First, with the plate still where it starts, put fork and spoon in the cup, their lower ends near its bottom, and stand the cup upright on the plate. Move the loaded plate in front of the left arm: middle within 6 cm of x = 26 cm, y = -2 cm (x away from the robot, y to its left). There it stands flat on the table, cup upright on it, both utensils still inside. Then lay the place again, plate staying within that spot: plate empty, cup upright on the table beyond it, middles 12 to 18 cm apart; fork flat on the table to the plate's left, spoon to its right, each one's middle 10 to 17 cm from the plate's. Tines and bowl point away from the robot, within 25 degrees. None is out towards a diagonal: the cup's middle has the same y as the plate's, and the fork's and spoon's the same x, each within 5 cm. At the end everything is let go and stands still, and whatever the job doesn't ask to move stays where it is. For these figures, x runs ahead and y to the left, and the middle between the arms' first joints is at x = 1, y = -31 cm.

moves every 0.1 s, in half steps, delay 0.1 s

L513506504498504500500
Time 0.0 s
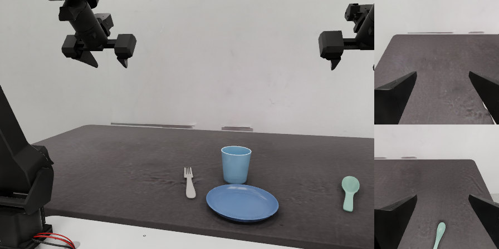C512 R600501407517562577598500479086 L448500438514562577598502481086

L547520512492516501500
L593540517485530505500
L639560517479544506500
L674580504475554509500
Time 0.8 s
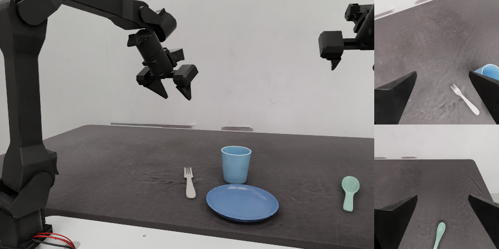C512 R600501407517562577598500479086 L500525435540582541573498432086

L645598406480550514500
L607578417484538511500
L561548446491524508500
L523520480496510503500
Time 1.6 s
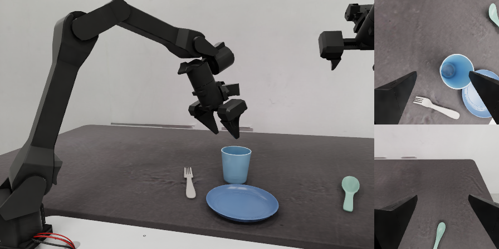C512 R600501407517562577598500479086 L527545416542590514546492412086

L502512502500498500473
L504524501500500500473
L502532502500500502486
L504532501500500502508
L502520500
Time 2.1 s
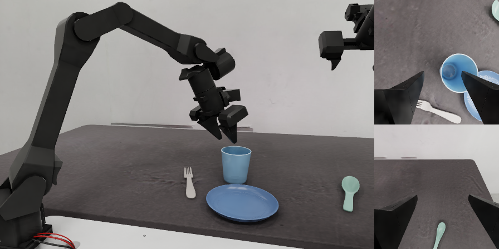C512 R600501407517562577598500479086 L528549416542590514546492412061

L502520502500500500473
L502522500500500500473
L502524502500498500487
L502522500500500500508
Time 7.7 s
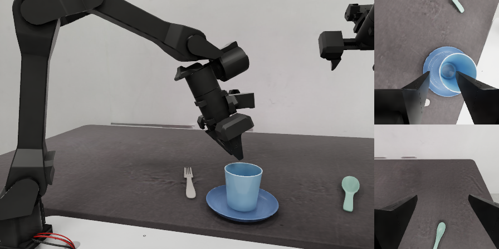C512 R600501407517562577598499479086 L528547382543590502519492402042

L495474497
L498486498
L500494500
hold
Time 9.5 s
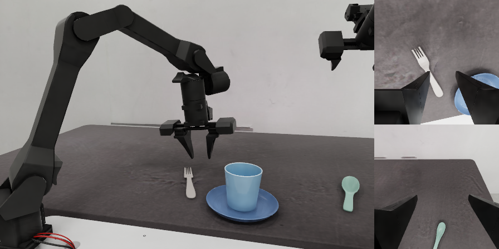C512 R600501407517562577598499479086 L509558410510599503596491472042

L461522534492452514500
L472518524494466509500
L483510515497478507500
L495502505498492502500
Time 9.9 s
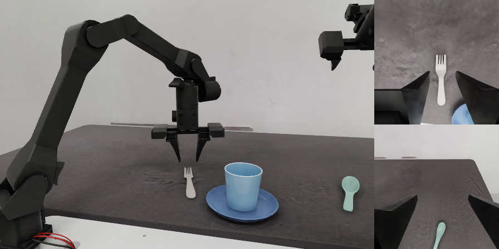C512 R600501407517562577598499479086 L501563416500600500600500504042

hold
hold
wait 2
L500512502
L500524502
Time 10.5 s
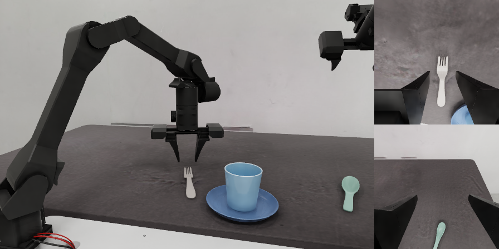C512 R600501407517562577598499479086 L501563416500600500600500504042

L500532500
L500530500
L500528500
L500526500
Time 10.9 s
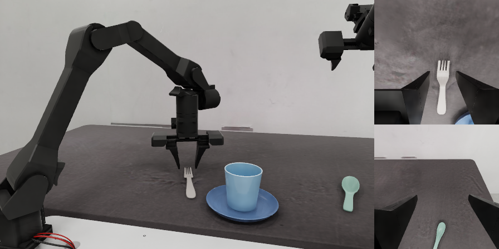C512 R600501407517562577598499479086 L502569417500600500600500504042

L500522500
L500518500
L500510500500500500468
L500504500500500500468
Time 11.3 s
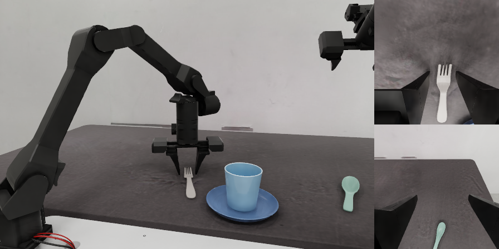C512 R600501407517562577598499479086 L502572417500600500600500504035

L500500500500500500481
L498500500500500500492
L500500500500500500492
L500502498500500500491
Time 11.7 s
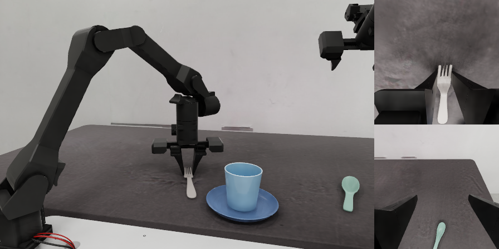C512 R600501407517562577598499479086 L502572417500600500600500504018

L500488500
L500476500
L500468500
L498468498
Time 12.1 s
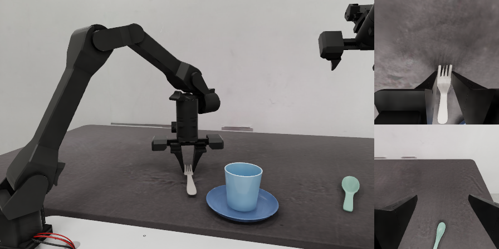C512 R600501407517562577598499479086 L502570417500600500600500504018

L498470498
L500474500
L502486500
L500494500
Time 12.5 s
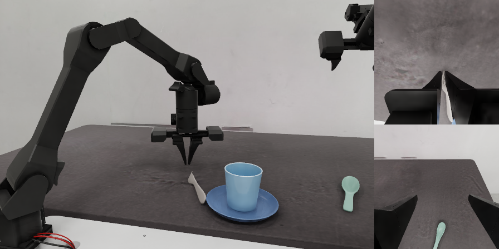C512 R600501407517562577598499479086 L501564417500600500600500504008

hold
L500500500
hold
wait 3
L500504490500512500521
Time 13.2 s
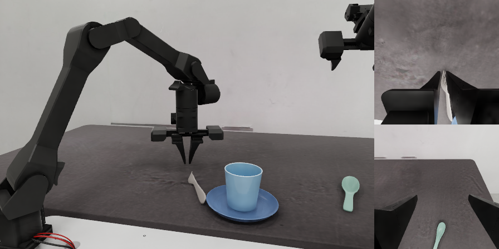C512 R600501407517562577598499479086 L501564417500600500600500504009

L502510477500522500521
L503508481500518500510
L503510481500518502500
L500512480500522502500
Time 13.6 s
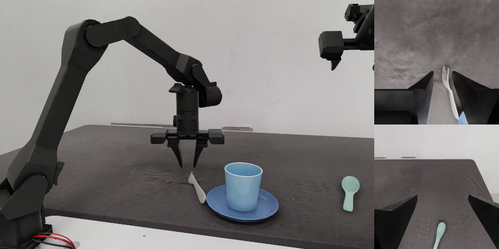C512 R600501407517562577598499479086 L502566413500600500600500493030

L501512482500520500500
L500518490500508500500
L501522494
L501524494
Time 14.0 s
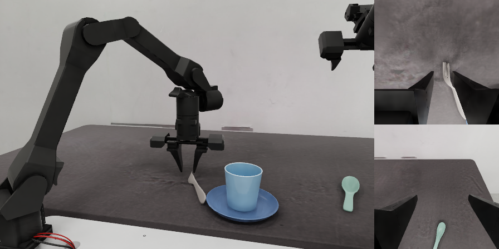C512 R600501407517562577598499479086 L502568410500600500599500483029

L501514494500500500470
L500506498500500500470
L500500500500500500485
hold
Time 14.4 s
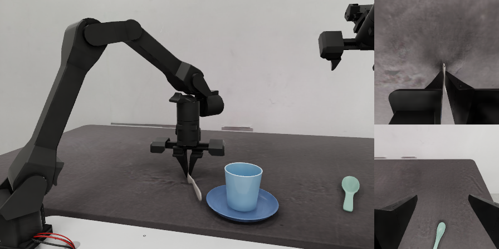C512 R600501407517562577598499479086 L502571409500600500599500483001

hold
hold
L498498500503500485499
L496496501507500470499
L494496499507502462499
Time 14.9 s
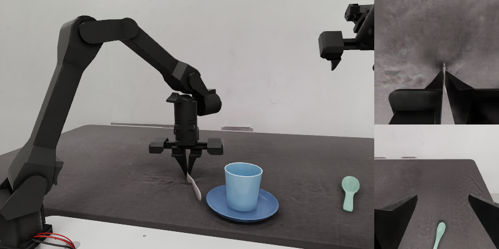C512 R600501407517562577598499479086 L502570409506600502598495484001

L496496499508502464499
L495498497506500464499
L496498499507500462499
L495500497507502462499
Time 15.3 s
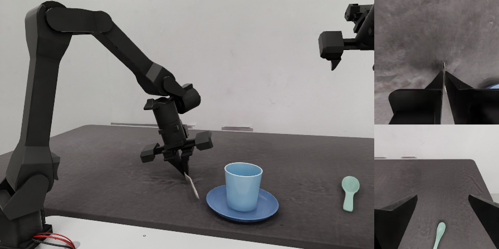C512 R600501407517562577598499479086 L501570409531595507594470483001

L493500497508502464499
L496500499504500479517
L498502500501500494517
L502498502500500500514
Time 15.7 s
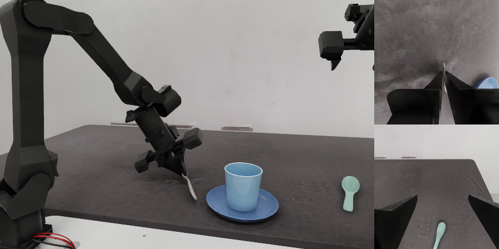C512 R600501407517562577598499479086 L500570409549586510586453481012

hold
hold
hold
hold
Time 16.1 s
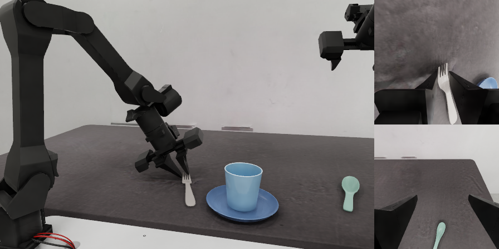C512 R600501407517562577598499479086 L500569409549587510586454481018

L493492497500500500508
L487480496500500500508
L485474497500500500505
L492480499
L498488498496492511500
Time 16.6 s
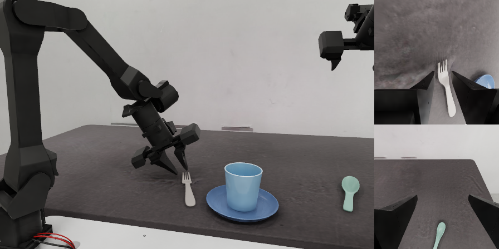C512 R600501407517562577598499479086 L498566409549587510587454481026

L500494498492484522500
L498494498489478527506
L497496496489478527506
L497496496489480528507
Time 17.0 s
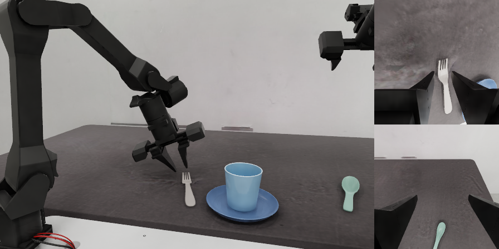C512 R600501407517562577598499479086 L497565408535593509594466492029

L500496498489480528500
L498496498489480528506
L497496496489478527505
L497494496489478527506
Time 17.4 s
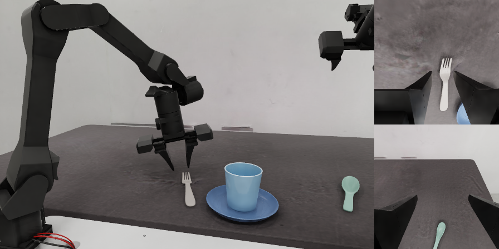C512 R600501407517562577598499479086 L497564407515599505599485508036

L497494496489478528500
L500496498493488518500
L502498500499496504500
hold
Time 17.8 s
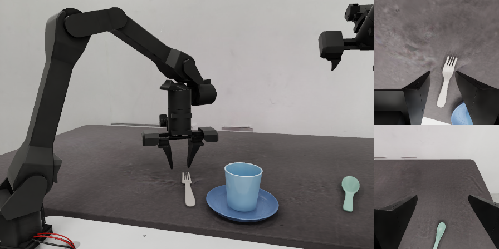C512 R600501407517562577598499479086 L497563407499600500598501520040

hold
hold
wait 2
L509506502500510500500
L519514505500520500500
